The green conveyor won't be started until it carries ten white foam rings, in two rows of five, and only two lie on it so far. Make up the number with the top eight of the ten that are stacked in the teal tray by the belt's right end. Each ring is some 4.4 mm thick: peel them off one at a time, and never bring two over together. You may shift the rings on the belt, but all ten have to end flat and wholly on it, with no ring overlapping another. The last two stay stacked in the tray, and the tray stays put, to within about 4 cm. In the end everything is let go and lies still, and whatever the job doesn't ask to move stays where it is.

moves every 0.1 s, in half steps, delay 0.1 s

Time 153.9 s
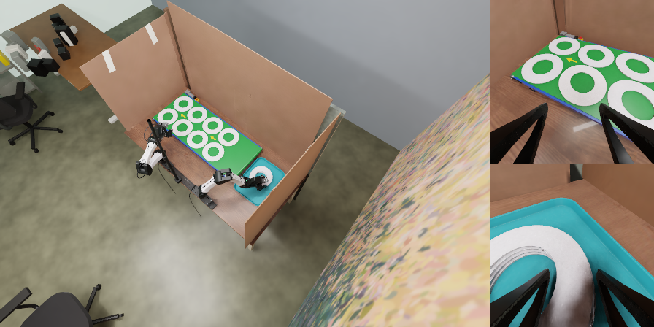C563 R542993455575561525532500405063 L330950572523554581596499473071

R500500500500500500491
R500500500500500500491
R500500500500500500491
R500500500500500500491
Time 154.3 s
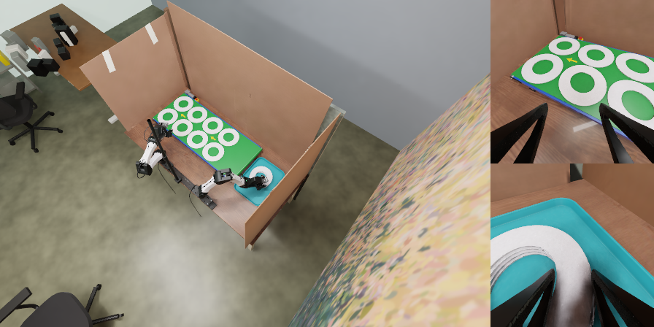C563 R542993455575561525532500405050 L330950572523554581596499473071

R500500500500500500491
R500500500500500500495
R500500500500500500495
R500500500500500500495
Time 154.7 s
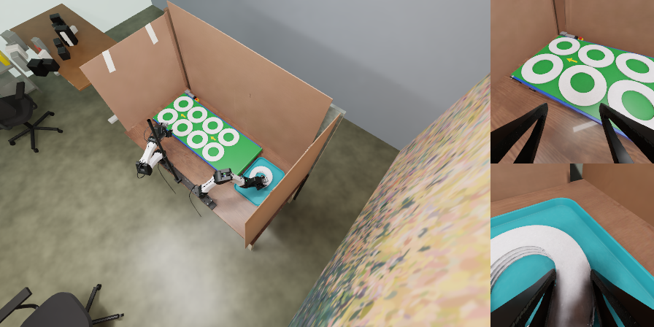C563 R542993455575561525532500405048 L330950572523554581596499473071

R500500500500500500506
R500496500
R500492500500500497500
R500484500500500494500
R500478500502500493500
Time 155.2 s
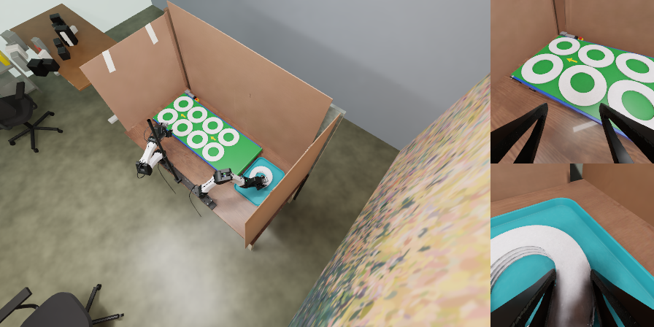C563 R542993455575561525532500405048 L330950572523554581596499473071

R497472500502500493500
R496464498502500493500
R493448498500500497500
R493432498500500500500
